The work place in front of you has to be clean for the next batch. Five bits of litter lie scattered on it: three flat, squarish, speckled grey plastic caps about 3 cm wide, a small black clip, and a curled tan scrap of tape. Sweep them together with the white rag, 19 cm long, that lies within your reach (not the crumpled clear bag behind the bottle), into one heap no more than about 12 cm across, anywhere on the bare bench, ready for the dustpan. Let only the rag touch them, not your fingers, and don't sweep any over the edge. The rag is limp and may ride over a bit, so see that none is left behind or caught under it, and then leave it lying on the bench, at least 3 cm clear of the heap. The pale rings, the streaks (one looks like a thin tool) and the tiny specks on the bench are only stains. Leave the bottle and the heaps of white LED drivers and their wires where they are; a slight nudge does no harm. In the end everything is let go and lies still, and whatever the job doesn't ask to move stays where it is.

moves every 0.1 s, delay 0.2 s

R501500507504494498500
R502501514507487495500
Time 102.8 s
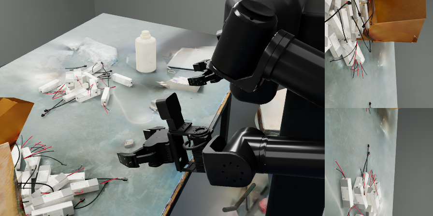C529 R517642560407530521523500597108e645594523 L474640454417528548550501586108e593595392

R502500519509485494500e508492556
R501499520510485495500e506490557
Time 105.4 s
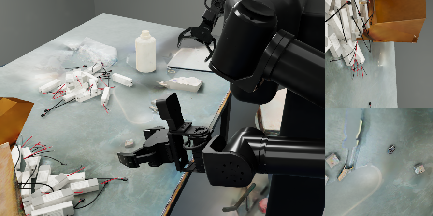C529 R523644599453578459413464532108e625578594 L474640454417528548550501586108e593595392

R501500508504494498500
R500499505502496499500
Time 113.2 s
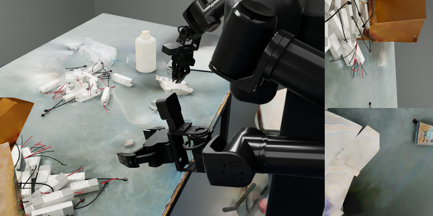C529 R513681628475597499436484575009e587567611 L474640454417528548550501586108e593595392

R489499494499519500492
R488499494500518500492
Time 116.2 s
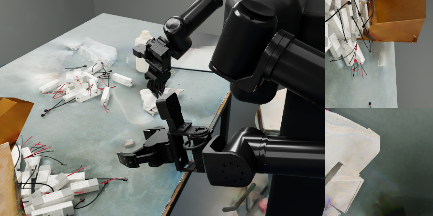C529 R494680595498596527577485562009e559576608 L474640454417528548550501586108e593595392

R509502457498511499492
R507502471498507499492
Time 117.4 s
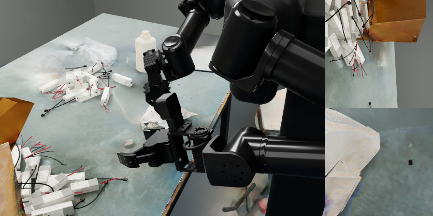C529 R497680564514596522599485501009e542589597 L474640454417528548550501586108e593595392

R491501481499503499492e483502486
R491501488499499499492
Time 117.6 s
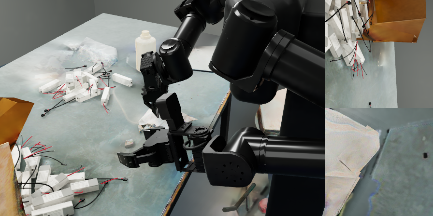C529 R496680559516597521599485493009e538592593 L474640454417528548550501586108e593595392

R490500491500496500492
R490499492500496500492
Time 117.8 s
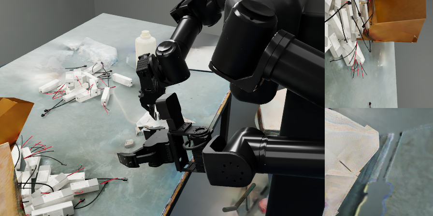C529 R494680555517597520598485492009e535592590 L474640454417528548550501586108e593595392

R492500493500497500492
R493500495500498500492
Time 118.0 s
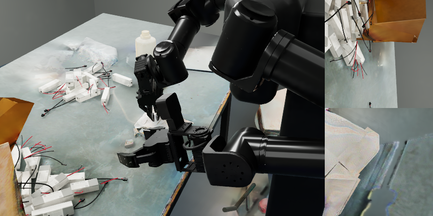C529 R492680554516597520599485495009e533592589 L474640454417528548550501586108e593595392

R494500495500497499492
R494500495
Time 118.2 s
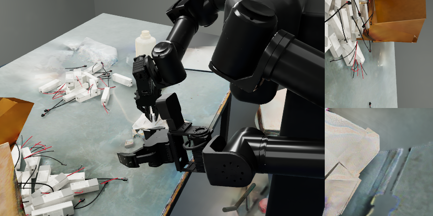C529 R490680552515597521599485497009e532592588 L474640454417528548550501586108e593595392

R494500495500498500492
R496500496
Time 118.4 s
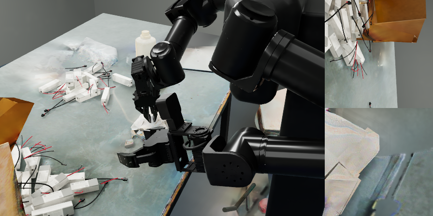C529 R489680552515597521599485499009e531592587 L474640454417528548550501586108e593595392

R498500497
hold
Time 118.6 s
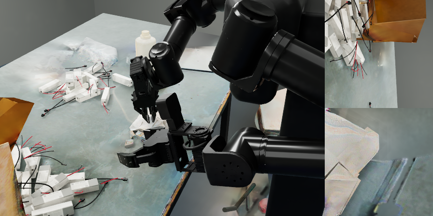C529 R488680551515597521599485500009e530592586 L474640454417528548550501586108e593595392

hold
hold
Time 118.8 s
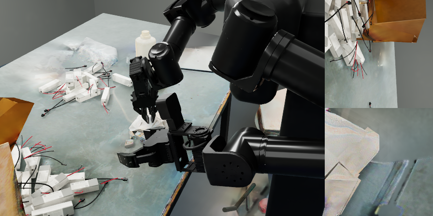C529 R488680550515597521599485500009e530592586 L474640454417528548550501586108e593595392

hold
hold
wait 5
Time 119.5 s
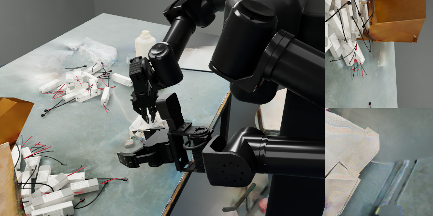C529 R488680550515597521599485500009e530592586 L474640454417528548550501586108e593595392

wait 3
R508500513
R517500525
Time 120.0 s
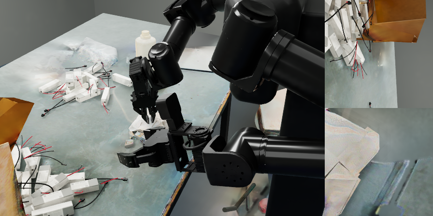C529 R488680550515597521599485500009e530592586 L474640454417528548550501586108e593595392

R521500534
R515500523
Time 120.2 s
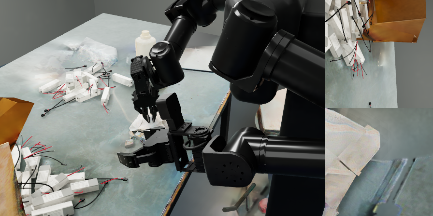C529 R489680553515597521599485501009e532591588 L474640454417528548550501586108e593595392

R514500523
R517500527
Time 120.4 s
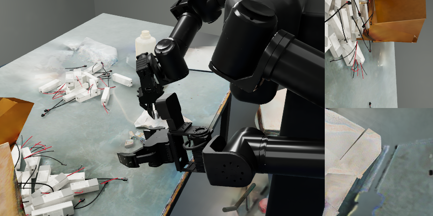C529 R493680559515597521599484500009e536590593 L474640454417528548550501586108e593595392

R518500528
R513500519500500500524
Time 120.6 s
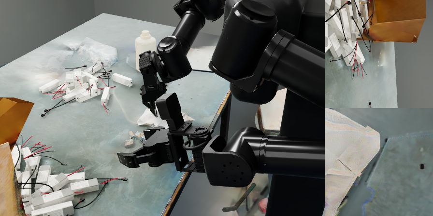C529 R496680563515597521599485501009e540589596 L474640454417528548550501586108e593595392

R508500512500499500524
R502486504500500500537
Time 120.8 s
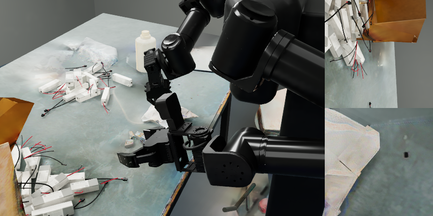C529 R499680568515597521599484500010e544587599 L474640454417528548550501586108e593595392

R496471496500500501523
R486461484496502506529
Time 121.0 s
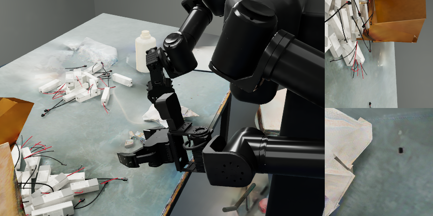C529 R500679569516597520599484501031e546586600 L474640454417528548550501586108e593595392

R480459476493503511519
R480459472491504513528
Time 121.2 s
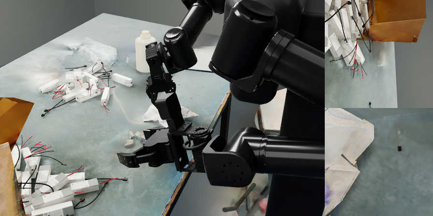C529 R499673567515597519599485501049e546584601 L474640454417528548550501586108e593595392

R480459471490504513519
R480460471490504512527
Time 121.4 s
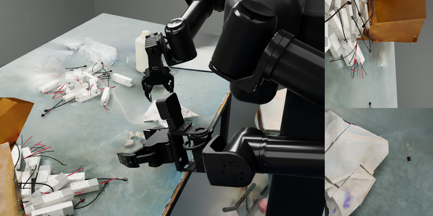C529 R495665562507599514600493499064e546582602 L474640454417528548550501586108e593595392

R480461471491504512519
R482464473492503512524
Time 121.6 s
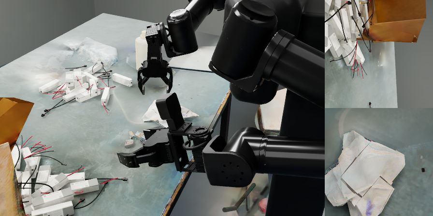C529 R491657556499600506600501496080e547581602 L474640454417528548550501586108e593595392

R485468475492502510516
R492482486495502506510e501508498
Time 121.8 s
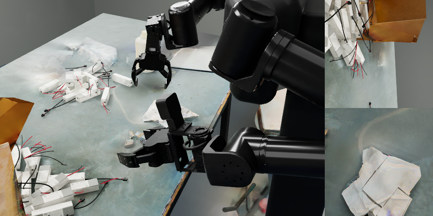C529 R487649550490600501599510493095e546581602 L474640454417528548550501586108e593595392

R497494496e502507499
R502501500
